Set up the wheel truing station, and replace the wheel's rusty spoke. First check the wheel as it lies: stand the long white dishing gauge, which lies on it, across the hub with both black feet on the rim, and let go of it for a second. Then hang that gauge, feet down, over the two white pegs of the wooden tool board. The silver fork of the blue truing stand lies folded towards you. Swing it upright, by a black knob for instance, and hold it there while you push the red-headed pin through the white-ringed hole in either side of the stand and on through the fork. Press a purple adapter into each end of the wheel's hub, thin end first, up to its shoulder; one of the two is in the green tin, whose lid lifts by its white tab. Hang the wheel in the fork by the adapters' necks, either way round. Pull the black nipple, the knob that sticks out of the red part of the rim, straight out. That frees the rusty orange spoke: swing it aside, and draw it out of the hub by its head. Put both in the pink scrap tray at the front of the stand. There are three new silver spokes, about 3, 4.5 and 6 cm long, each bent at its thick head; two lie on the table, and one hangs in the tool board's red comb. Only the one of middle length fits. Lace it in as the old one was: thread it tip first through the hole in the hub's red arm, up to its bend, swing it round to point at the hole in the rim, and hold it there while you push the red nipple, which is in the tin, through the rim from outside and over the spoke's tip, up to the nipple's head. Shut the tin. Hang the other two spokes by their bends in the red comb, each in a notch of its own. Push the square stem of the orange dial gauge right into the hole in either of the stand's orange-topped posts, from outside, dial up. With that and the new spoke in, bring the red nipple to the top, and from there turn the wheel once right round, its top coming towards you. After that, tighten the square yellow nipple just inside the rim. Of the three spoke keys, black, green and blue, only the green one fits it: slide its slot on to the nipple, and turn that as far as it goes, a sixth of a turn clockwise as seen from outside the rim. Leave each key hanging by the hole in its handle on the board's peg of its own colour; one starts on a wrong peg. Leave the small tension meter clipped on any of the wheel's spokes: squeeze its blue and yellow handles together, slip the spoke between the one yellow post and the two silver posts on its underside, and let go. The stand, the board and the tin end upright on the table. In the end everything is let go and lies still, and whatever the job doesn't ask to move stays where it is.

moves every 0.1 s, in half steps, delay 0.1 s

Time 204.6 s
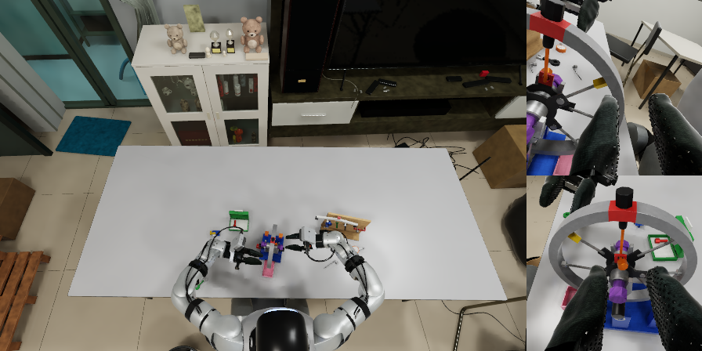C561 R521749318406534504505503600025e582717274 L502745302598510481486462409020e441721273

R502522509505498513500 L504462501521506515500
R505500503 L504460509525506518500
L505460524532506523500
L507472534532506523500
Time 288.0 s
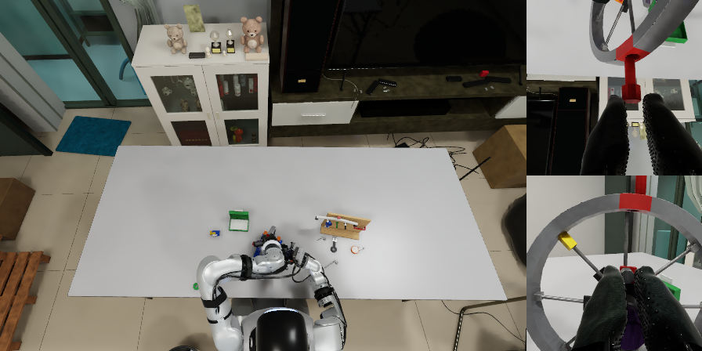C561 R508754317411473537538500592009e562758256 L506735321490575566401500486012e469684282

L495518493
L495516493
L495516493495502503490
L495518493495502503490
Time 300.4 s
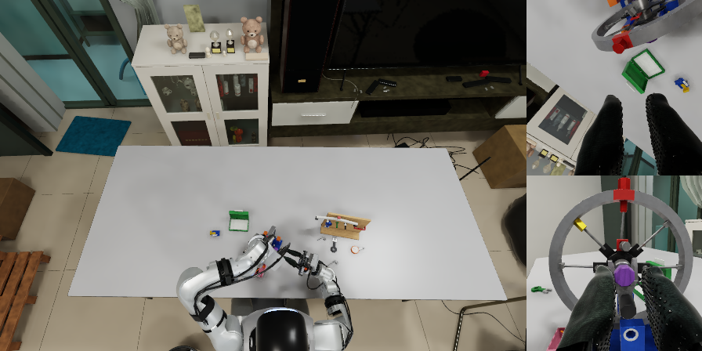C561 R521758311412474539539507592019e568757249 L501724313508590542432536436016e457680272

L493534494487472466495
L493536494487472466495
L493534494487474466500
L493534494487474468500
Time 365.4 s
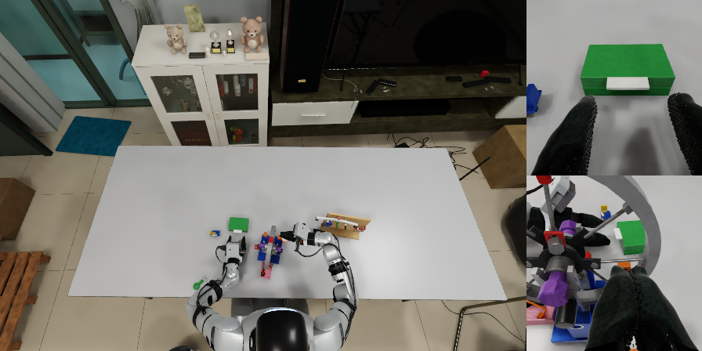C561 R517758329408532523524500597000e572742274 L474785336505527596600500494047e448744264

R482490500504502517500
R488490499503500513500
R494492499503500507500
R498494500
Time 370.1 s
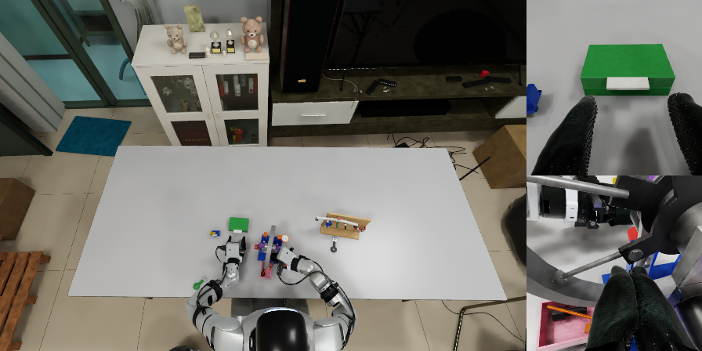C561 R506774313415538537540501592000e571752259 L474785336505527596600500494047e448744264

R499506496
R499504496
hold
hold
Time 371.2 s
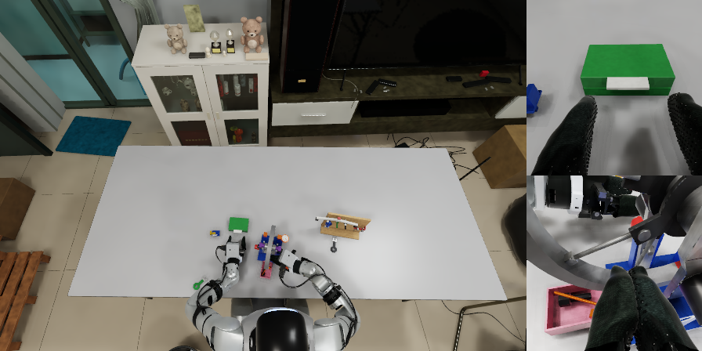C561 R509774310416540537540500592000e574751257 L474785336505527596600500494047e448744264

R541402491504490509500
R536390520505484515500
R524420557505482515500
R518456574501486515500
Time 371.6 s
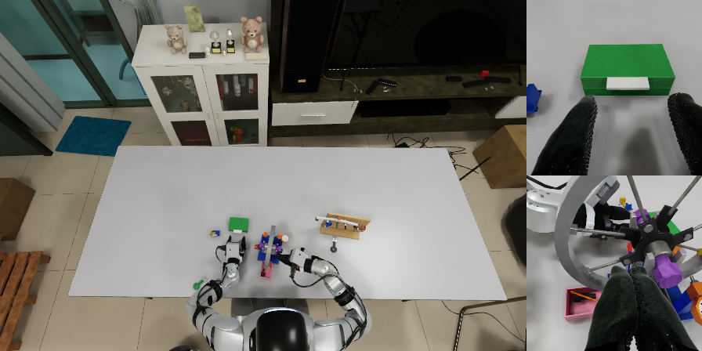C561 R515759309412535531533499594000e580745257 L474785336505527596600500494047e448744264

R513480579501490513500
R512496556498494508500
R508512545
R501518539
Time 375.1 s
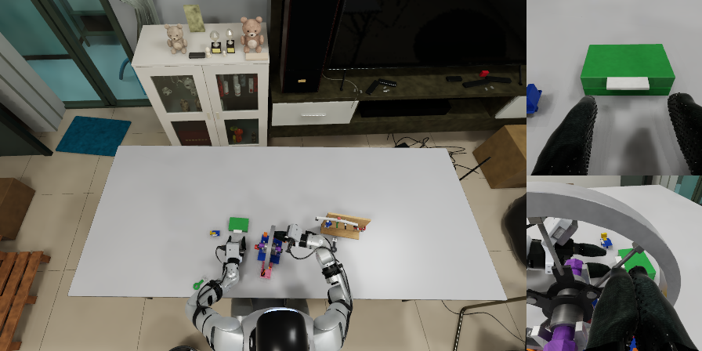C561 R509754328406519527528500596000e569746272 L474785336505527596600500494047e448744264

R483468447502510509500
R484480443501510506500
R484490441502510502500
R486506444500510498500
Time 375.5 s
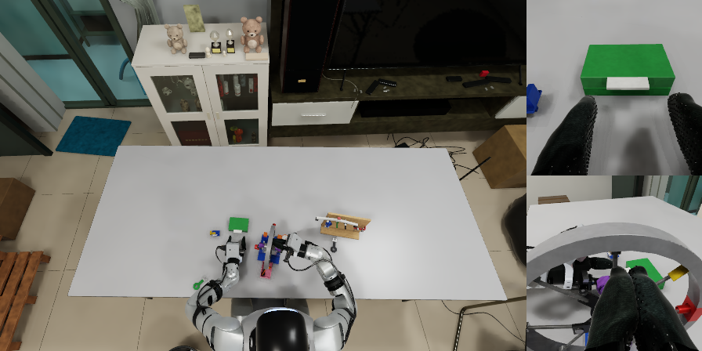C561 R507750320407515534535501594000e572749264 L474785336505527596600500494047e448744264

R486514444499510496500
R487530450498510491500
R486540454496508489500
R490532469496504491500
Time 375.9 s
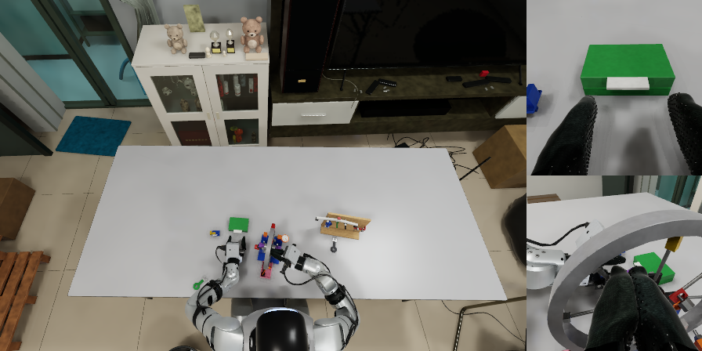C561 R505752311410517540541501591000e573751257 L474785336505527596600500494047e448744264

R493532478496502491500
R496534483496502491500
R496540483494502490500
R495534485496502491500
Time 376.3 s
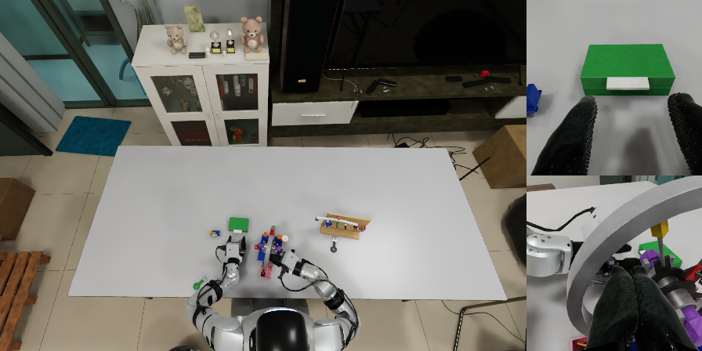C561 R504757308411521541542501591000e573752254 L474785336505527596600500494047e448744264

R496530489495502493500
R496528489495502493500
R498528491495500493500
R498530491495500493500
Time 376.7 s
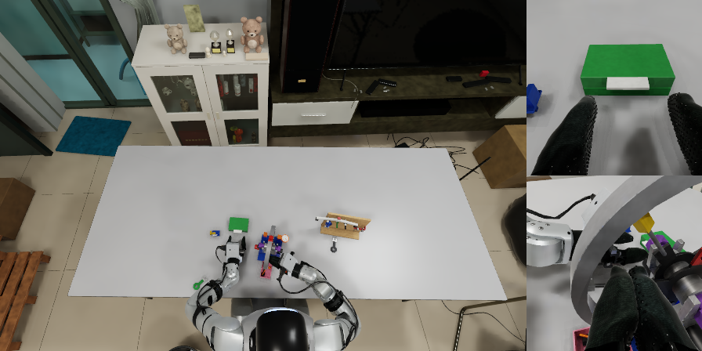C561 R504760307413525542543500590000e573752253 L474785336505527596600500494047e448744264

R498528491495500495500
R497520493
R497514493
R497512493
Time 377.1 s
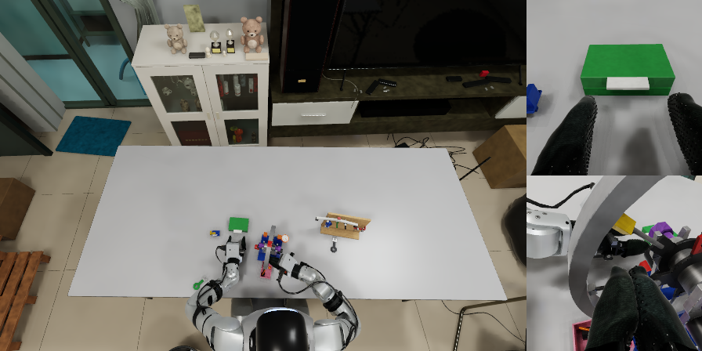C561 R504763307413528542543500590000e573752253 L474785336505527596600500494047e448744264

R497510493
R497510493
R499508496
R499504496
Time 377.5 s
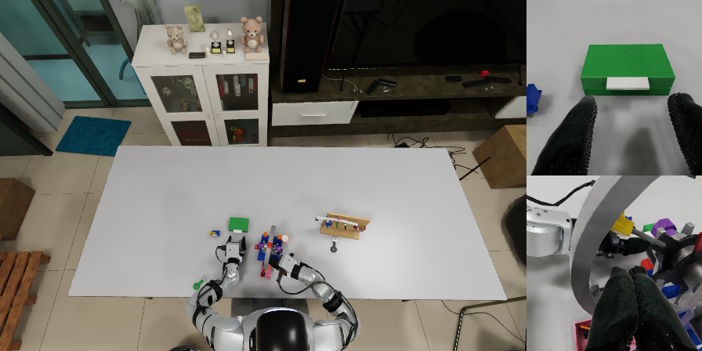C561 R504763306413528542543500590000e573753253 L474785336505527596600500494047e448744264

hold
hold
hold
hold
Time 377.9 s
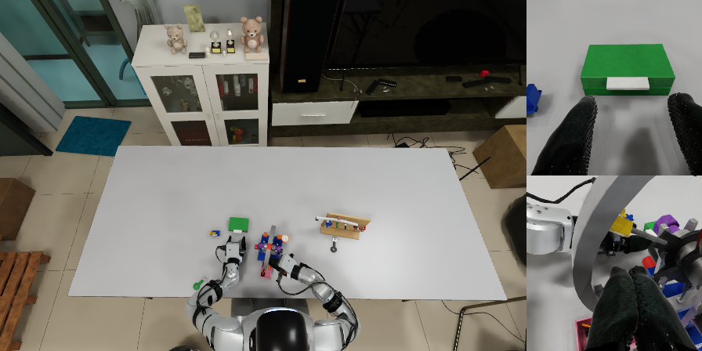C561 R504764306414528541543501590000e573753252 L474785336505527596600500494047e447744264

hold
R505494497 L482492478491508504500
R512488494 L465484455486518507500
R516486493 L459482444482522508500
R523484491 L470484440481524504500
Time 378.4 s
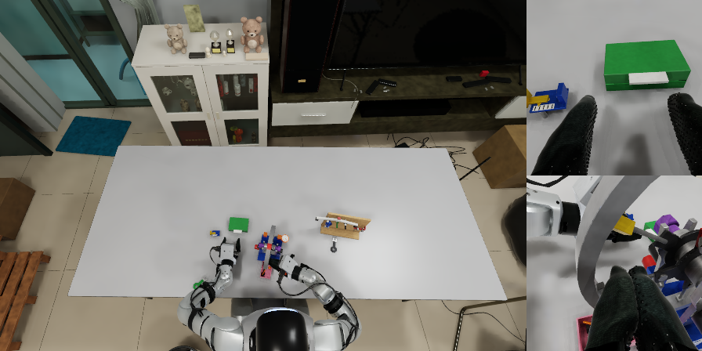C561 R505763305414529542544500590000e574752251 L467782332508531595599505490047e442739261

R527486488 L469484438479524503500
R527486488 L471486438479524503500
R515486495 L467488437480524506496
R506488499 L463490436478524505500
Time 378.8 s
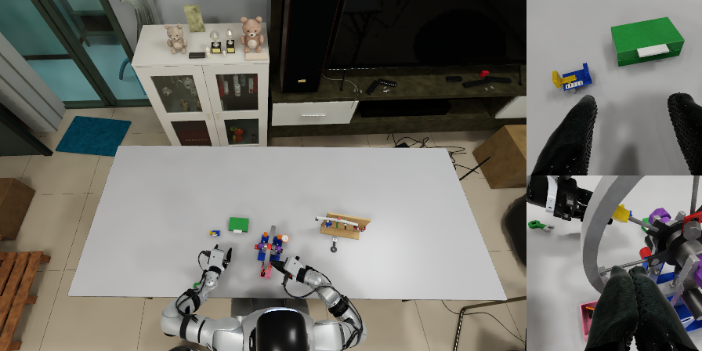C561 R509762303414530542544501590000e577751249 L461779322520542589597507475047e434726255

R502492500 L460492440480522506500
R502494500 L463498438481522504500
R502496500 L455502435480522506500
R502496500 L454502441482520506500
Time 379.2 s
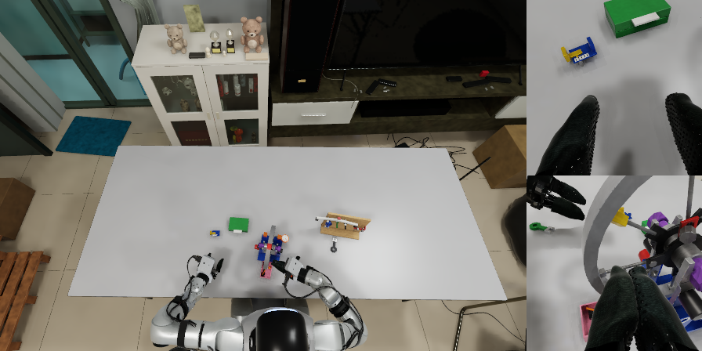C561 R510761303414529542544500590000e577750248 L454777311530552580591507460044e431716249

L450510440482520508500
L448516437479522510500
L446518439481520510500
L442522438481520510495
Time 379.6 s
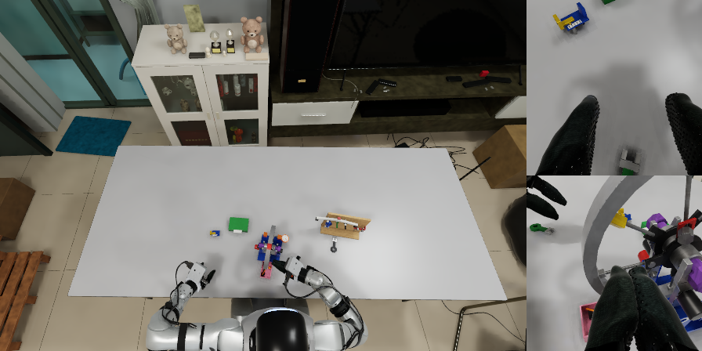C561 R510761303414528542544500590000e577750248 L447778301539561569585505447044e431711246

L443524436481518510495
L442522440483518513500
L458516458488512510500
L463514463488510508500
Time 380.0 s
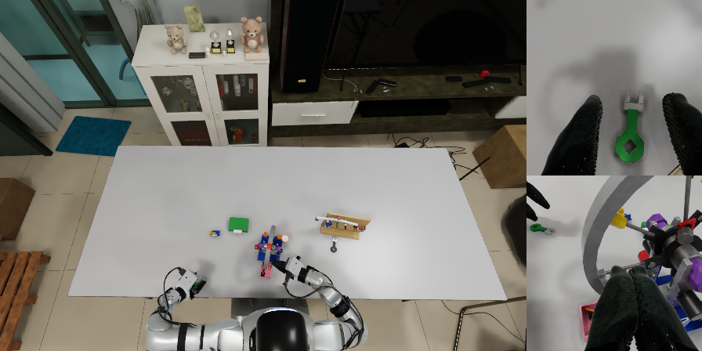C561 R510761303414528542544501590000e577750248 L439781292544569558578504437040e431711245

L467514464488508508500
L465514464488506508500
L468512468490506506500
L471510473492504507500
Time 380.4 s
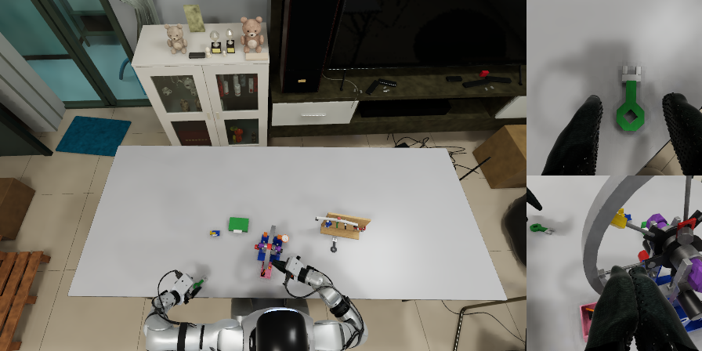C561 R510761303414528542544501590000e577750248 L436783287546573551573502432040e431712245

L473508475492502507500
L474508478492502507500
L477510476493502505500
L477510476493502505500
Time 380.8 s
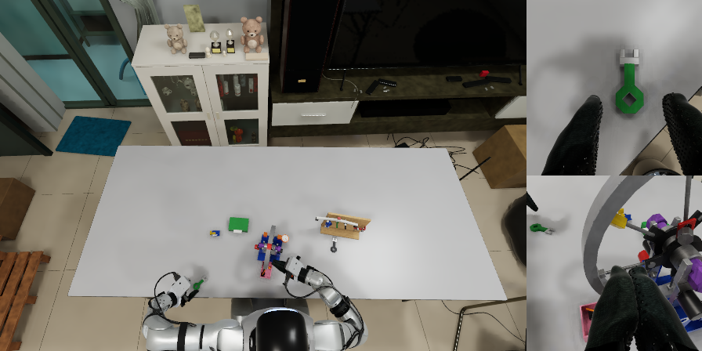C561 R510761303414528542544501590000e577750248 L434784285546575548571502429040e431713245

L478506479495502505500
L481504485497498505500
L484504488497498503500
L486504489495496503500
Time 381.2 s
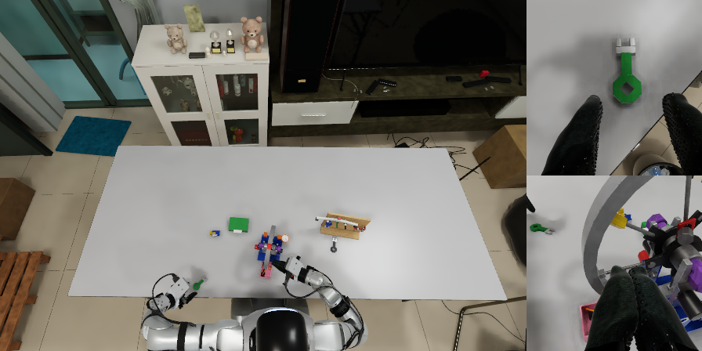C561 R510761303414528542544501590000e577750248 L432785283547576546569501427040e431714245

L486502491495496503500
L486502491497496503500
L489500493
L491500496
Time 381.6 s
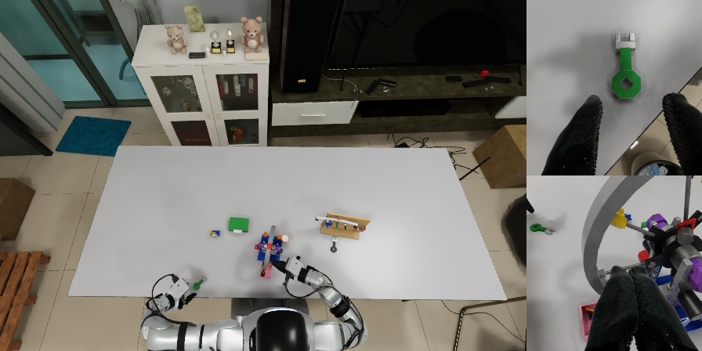C561 R510761303414528542544501590000e577750248 L432785282546576545569501428040e431714245

L496500499
hold
hold
hold
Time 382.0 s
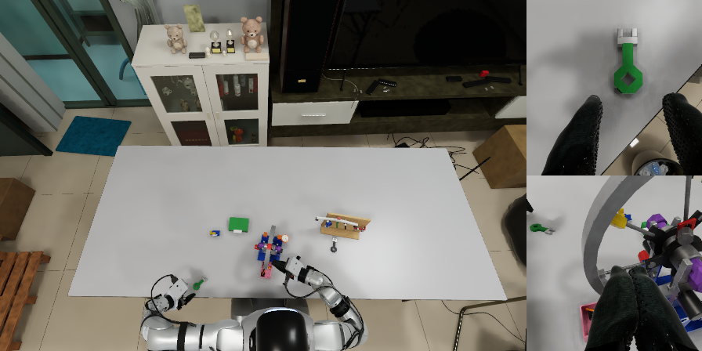C561 R510761303414528542544501590000e577750248 L431785282545577545570501428040e431715245

L507512506
L514520511
L515526514
L510516508
L510514508
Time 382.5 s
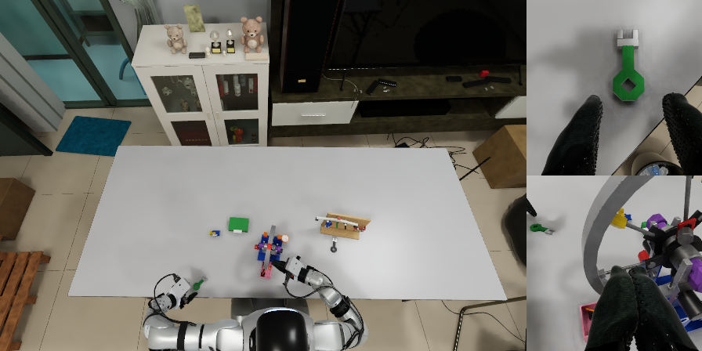C561 R510761303414528542544501590000e577750248 L433788283545577545570501429040e431716245

L508514508
L512516511
L508512508
L508512508
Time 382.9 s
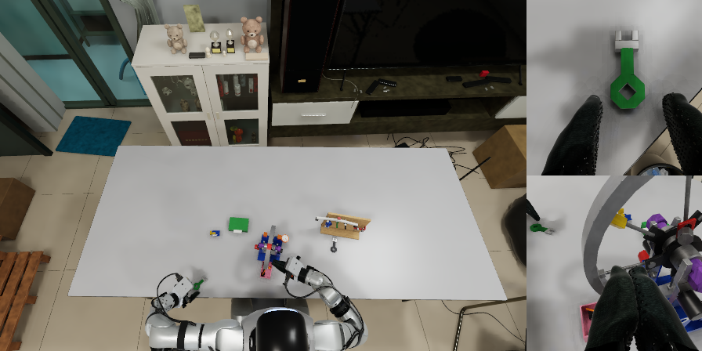C561 R510761303414528542544501590000e577750248 L434790284545577545570501429040e431718246

L508514508
L510514510
L505508507500502502460
L503504505500502500460
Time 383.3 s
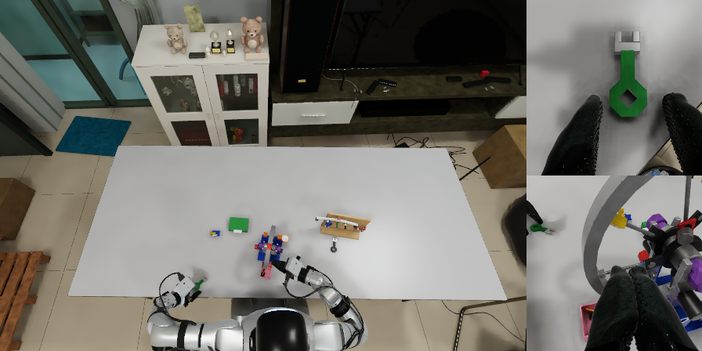C561 R510761303414528542544501590000e577750248 L435792285545577545570501428033e431720247

L503502503500502500474
L504502501500502500475
L504504501498502500475
L504504501
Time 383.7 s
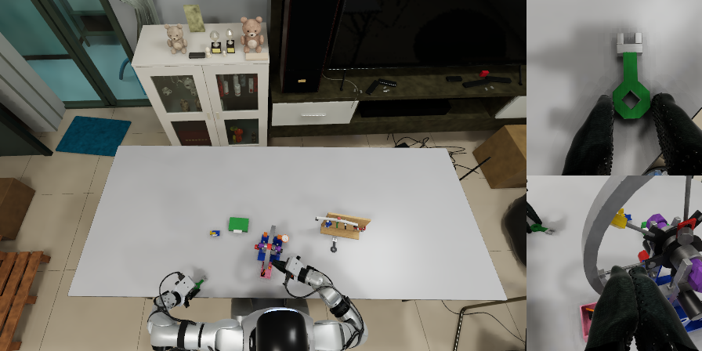C561 R510761303414528542544501590000e577750248 L435792286545577545570501428025e431720247

L504502501
L504502501
L504502499
hold
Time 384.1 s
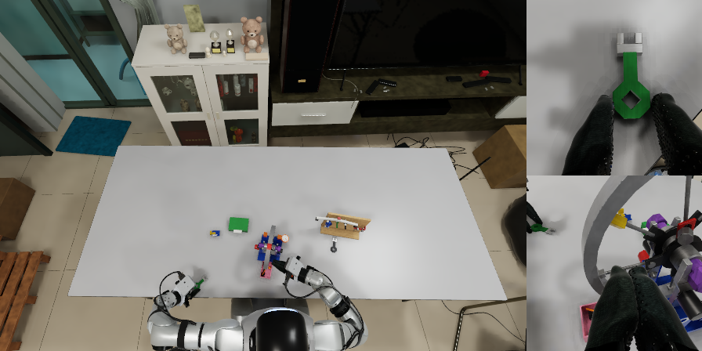C561 R510761303414528542544501590000e577750248 L435792286546577545569501428025e431720247

hold
hold
L502478498
L502454498
L531440509515506499490
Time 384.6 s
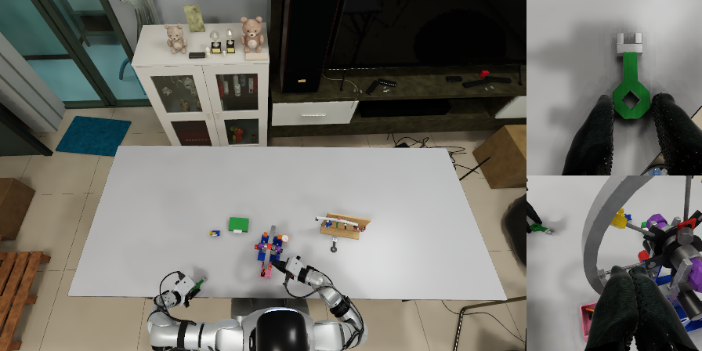C561 R510761303414528542544501590000e577750248 L435791285545578544569501428025e431718247

L557440521531510499490
L582448527540516497490
L588454528542518495490
L561468520531514497490
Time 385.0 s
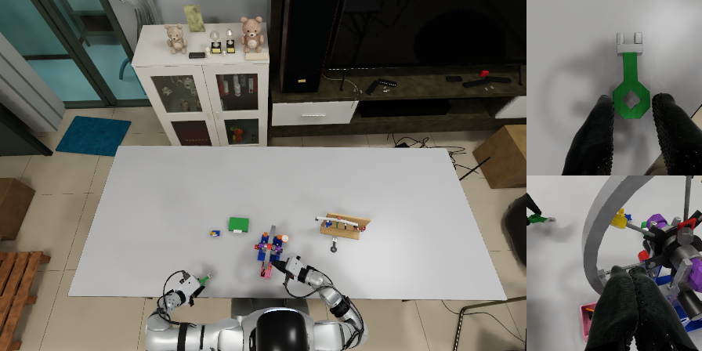C561 R510761303414528542544501590000e577750248 L443782288547571553566512426025e431711245

L561470520531514497490
L563466522535514500490
L558470517529514498490
L560468517531514499490
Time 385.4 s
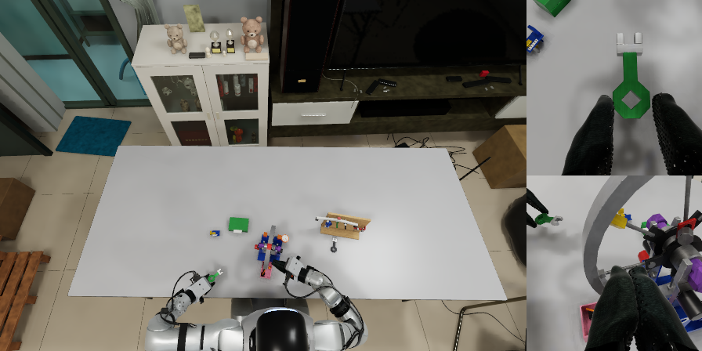C561 R510761303414528542544501590000e577750248 L453778291551560561560526424025e431710244

L567464521535514498490
L560470515528512496490
L562468518530514496490
L567464523535514498490
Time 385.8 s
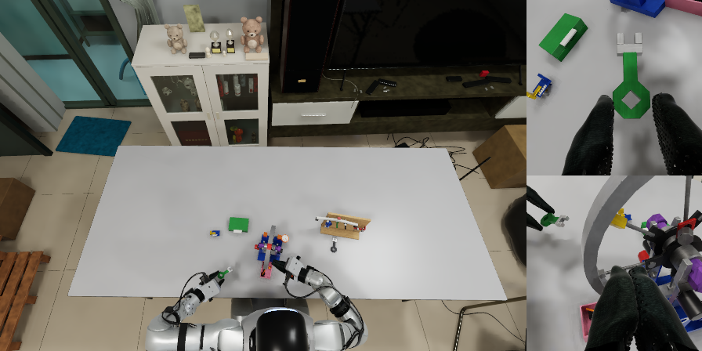C561 R510761303414528542544501590000e577750248 L462774294555550567554539426025e431711245

L560470517530514496490
L562468516531514499490
L567464519535514498490
L560468515530512496490
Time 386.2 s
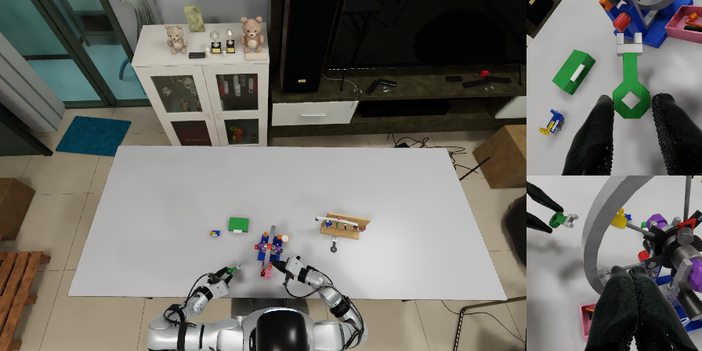C561 R510761303414528542544501590000e577750248 L471770297560538571549552430025e431714246

L558468515527512498490
L556468517527512498490
L560466515530514496490
L539474509519508496490
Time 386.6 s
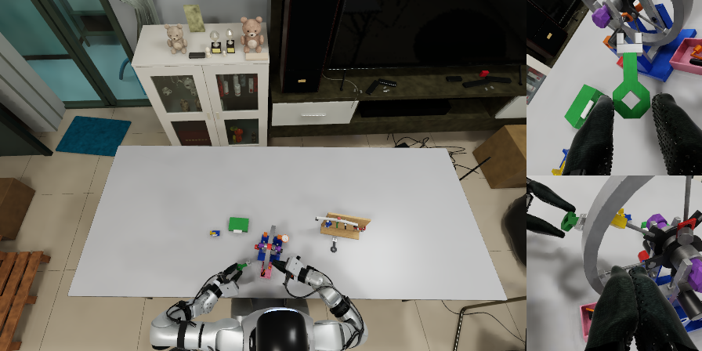C561 R510761303414528542544501590000e577750248 L481766300564527572545563437025e431718248

L533476507517508498490
L533476507515508497490
L535476508517508496490
L530476505513506495490
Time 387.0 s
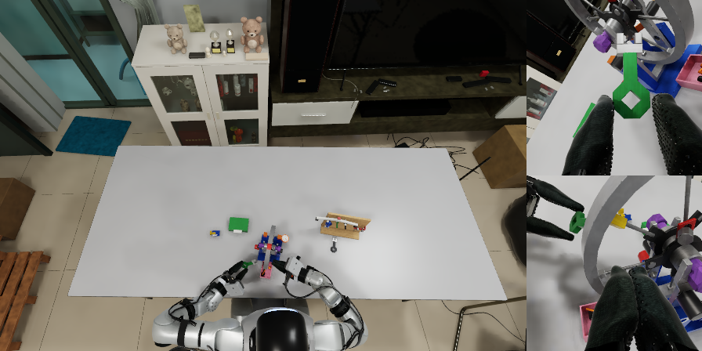C561 R510761303414528542544501590000e577750248 L486764301567521572542569441025e432720250

L528478504513506497490
L526478504511506496490
L526478504511506496490e502514498
L526478504512506494490e503514497
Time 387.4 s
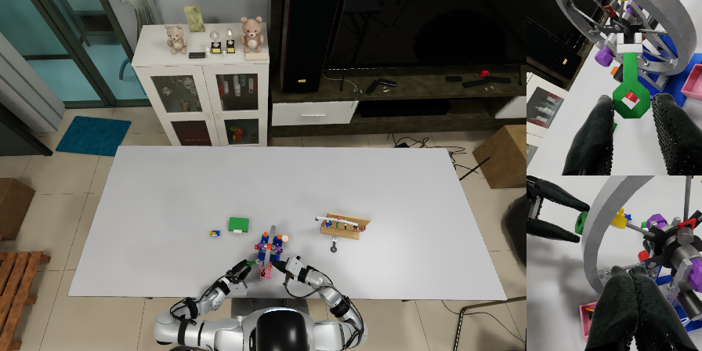C561 R510761303414528542544501590000e577750248 L489763302568517572541572444025e432722251

L522480503509506496490
L518480504507506495490
L510486500503504497490
L511484498503504495490
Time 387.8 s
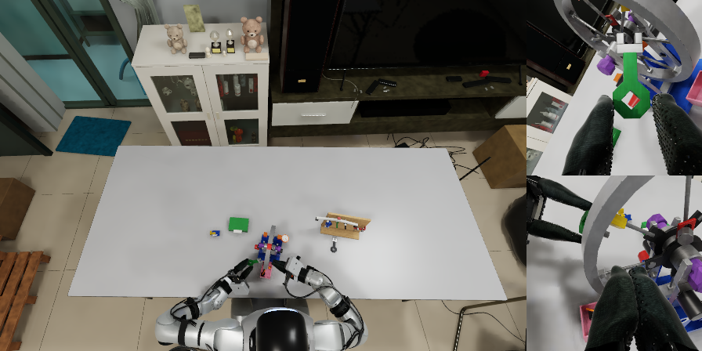C561 R510761303414528542544501590000e577750248 L490762303569515571540574446025e432724250

L511486498503504495490
L511486498503504495490
L509488498503504497490
L506492499
